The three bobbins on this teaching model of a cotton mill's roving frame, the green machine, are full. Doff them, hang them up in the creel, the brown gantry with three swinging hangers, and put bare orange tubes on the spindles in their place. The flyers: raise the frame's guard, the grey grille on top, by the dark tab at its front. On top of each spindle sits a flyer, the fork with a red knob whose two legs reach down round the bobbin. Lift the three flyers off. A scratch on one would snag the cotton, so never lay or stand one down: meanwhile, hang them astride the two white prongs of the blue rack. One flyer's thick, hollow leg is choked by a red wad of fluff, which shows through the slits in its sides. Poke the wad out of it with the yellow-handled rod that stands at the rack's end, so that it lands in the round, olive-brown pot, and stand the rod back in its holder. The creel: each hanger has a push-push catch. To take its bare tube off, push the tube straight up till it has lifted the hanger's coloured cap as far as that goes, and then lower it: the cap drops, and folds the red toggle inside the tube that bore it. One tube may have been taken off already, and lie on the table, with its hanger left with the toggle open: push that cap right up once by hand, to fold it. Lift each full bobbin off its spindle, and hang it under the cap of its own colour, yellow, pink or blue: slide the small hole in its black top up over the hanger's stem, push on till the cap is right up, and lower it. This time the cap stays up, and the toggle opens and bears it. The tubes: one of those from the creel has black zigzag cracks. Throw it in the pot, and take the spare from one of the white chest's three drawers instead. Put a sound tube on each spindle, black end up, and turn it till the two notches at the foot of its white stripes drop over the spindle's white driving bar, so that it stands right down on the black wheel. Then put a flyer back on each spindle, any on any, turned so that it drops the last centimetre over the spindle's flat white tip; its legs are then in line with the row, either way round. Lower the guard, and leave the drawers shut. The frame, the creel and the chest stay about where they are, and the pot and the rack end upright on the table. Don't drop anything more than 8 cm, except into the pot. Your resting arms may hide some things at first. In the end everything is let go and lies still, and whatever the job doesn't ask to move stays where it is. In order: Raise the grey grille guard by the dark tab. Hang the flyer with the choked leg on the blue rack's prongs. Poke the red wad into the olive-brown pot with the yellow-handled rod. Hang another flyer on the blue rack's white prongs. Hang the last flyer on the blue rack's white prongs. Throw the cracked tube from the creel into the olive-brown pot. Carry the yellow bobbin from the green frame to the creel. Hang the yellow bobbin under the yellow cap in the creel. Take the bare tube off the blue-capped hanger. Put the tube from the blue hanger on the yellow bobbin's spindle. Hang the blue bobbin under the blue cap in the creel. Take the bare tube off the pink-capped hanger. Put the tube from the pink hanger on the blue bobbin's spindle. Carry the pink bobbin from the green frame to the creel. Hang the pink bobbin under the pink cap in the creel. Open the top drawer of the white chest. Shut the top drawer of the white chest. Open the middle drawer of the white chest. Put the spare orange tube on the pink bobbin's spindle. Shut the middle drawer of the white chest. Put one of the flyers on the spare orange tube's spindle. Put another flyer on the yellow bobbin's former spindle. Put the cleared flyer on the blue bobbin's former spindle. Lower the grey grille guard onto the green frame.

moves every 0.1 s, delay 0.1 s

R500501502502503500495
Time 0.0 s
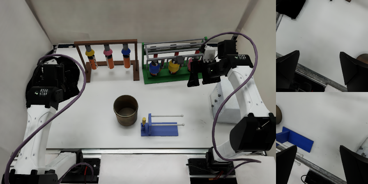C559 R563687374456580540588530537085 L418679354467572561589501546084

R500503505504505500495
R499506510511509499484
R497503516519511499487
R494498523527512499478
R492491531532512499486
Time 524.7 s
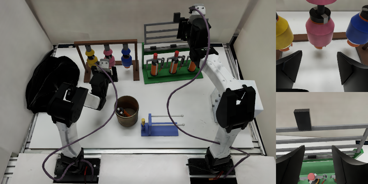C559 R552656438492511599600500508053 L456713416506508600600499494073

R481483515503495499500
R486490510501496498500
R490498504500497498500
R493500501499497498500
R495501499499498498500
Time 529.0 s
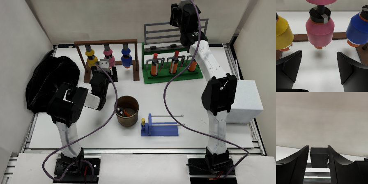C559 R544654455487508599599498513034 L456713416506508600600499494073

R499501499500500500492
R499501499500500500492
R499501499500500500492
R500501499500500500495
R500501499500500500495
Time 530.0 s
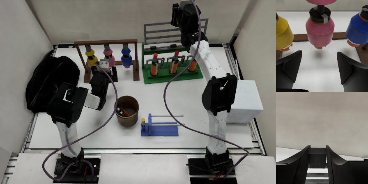C559 R544654455487507599599498513030 L456713416506508600600499494073

hold
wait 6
R501499492
R502498486
R503497475500500500500
R504496468
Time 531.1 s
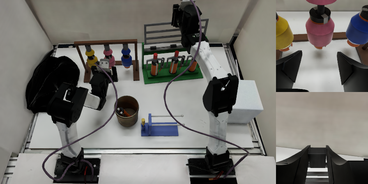C559 R545654452487507599599498514030 L456713416506508600600499494073

R504498464502501500500
R504499464503501500500
R504502465505501500500
R504503466506501500500
R504506468506501500500
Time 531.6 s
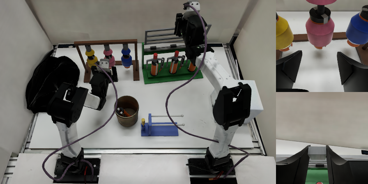C559 R547655436486505599599498514030 L456713416506508600600499494073

R504507470507501500500
R504509471507501500500
R504511472508501500500
R503513474508501501500
R503513477509501501500
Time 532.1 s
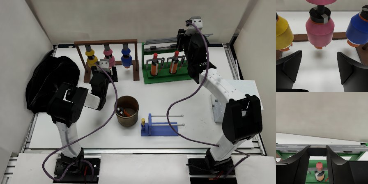C559 R548663422486502599599498514030 L456713416506508600600499494073

R503514480509501501500
R502515482509501501500
R502517484510501501500
R502517486510501502500
R501517489511501502500
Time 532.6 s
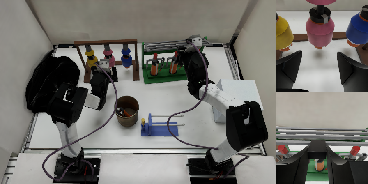C559 R549676413486498599599497514030 L456713416506508600600499494073

R501515492511501502500
R500503498511501503500
R499505501510501502500
R499509502508501502500
R499511502507501502500
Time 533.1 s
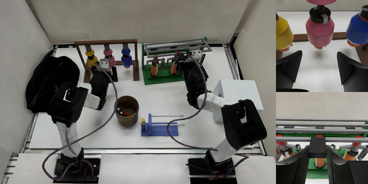C559 R550682409486491599599497514030 L456713416506508600600499494073

R499513502506501501500
R499514503504501501500
R499515503503501501500
R498515504
R498516504
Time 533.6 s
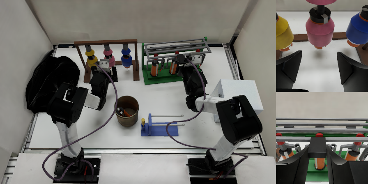C559 R550685409486486598599498514030 L456713416506508600600499494073

R499518504
R498520504
R498519504
R498518504
R498517505
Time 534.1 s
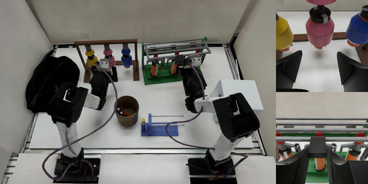C559 R550686409486483598599498514030 L456713416506508600600499494073

R498517505
R498515505497501499500
R499513504497500499500
R499508503
R499507503
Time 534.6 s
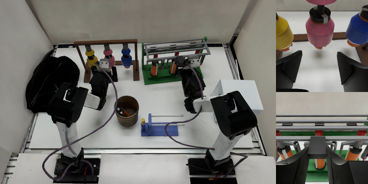C559 R550688409487484598599499513030 L456713416506508600600499494073

R499506503
R499506503
R499505503498500499525
R499505503498500499525
R499503502499500499520
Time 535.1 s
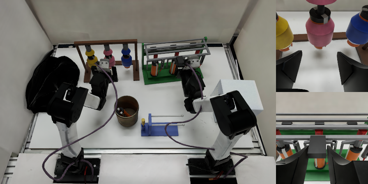C559 R550691410487487598599498513053 L456713416506508600600499494073

R499494501
R500489501504500501500
R499488501504500501500
R499488501504500501500
R499489501504500501500
R499489501504500501500
R500490501503500501500
R500492501
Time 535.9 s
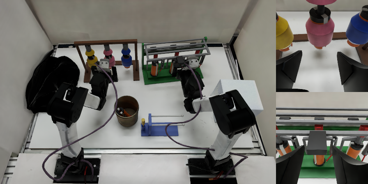C559 R550691410487487598599497513054 L456713416506508600600499494073

R500495500
R500497499
R500498499
R500498499
R500498499
R500498499
R500498499
R500498499
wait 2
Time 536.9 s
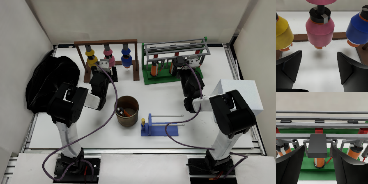C559 R550690410487486598599498513054 L456713416506508600600499494073

hold
R500502500
R500502500
R500502500
R501502500
R501502500
R501502500
R501502500
R501502500
R500502500
R500502500
R502500495
R503498491
R505494481
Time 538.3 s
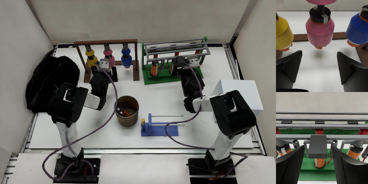C559 R550689409487485598599498513054 L456713416506508600600499494073

R505494474499501500500
R505498474
R503501478
R503506482497501499500
R503510485496501498500
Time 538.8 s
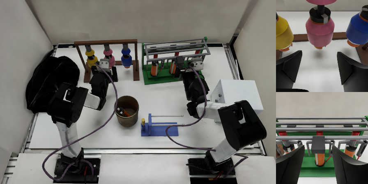C559 R551683401487482598599499513054 L456713416506508600600499494073

R502510487496501498500
R501509489497500498500
R501510492497500498500
R501511492497500498500
R500511492497500498500
